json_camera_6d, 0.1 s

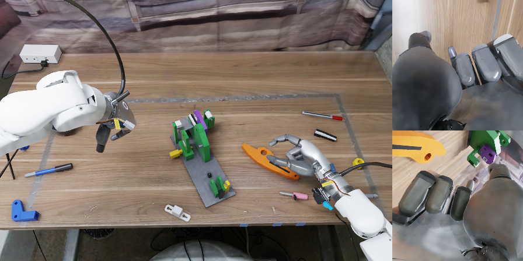R 212 60 867, -92 0 39, -28 68 -68, 35, tips -44 -139 236, -43 -187 237, -14 -141 137, 7 -140 130, 21 -146 122. L -227 29 777, -63 44 64, 39 -52 76, 39, tips -62 146 220, -62 195 220, -25 149 131, -6 151 126, 10 156 118. Camera 877, 0 -57 -82
{"right": {"position": [0.212, 0.060, 0.867], "rotation": [0.264, 0.734, 0.626, -0.283, 0.679, -0.677], "gripper": 0.035, "thumb": [-0.044, -0.139, 0.236], "index": [-0.043, -0.187, 0.237], "middle": [-0.014, -0.141, 0.137], "ring": [0.007, -0.140, 0.130], "little": [0.021, -0.146, 0.122]}, "left": {"position": [-0.227, 0.029, 0.777], "rotation": [-0.668, -0.728, -0.157, 0.393, -0.524, 0.756], "gripper": 0.039, "thumb": [-0.062, 0.146, 0.220], "index": [-0.062, 0.195, 0.220], "middle": [-0.025, 0.149, 0.131], "ring": [-0.006, 0.151, 0.126], "little": [0.010, 0.156, 0.118]}}

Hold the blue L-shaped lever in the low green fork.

{"right": {"position": [0.224, 0.072, 0.867], "rotation": [0.348, 0.718, 0.602, -0.281, 0.693, -0.664], "gripper": 0.034, "thumb": [-0.044, -0.139, 0.236], "index": [-0.043, -0.187, 0.237], "middle": [-0.014, -0.141, 0.137], "ring": [0.007, -0.140, 0.130], "little": [0.021, -0.146, 0.122]}, "left": {"position": [-0.253, 0.046, 0.779], "rotation": [-0.707, -0.688, -0.164, 0.356, -0.546, 0.759], "gripper": 0.042, "thumb": [-0.062, 0.146, 0.220], "index": [-0.062, 0.195, 0.220], "middle": [-0.025, 0.149, 0.131], "ring": [-0.006, 0.151, 0.126], "little": [0.010, 0.156, 0.118]}}
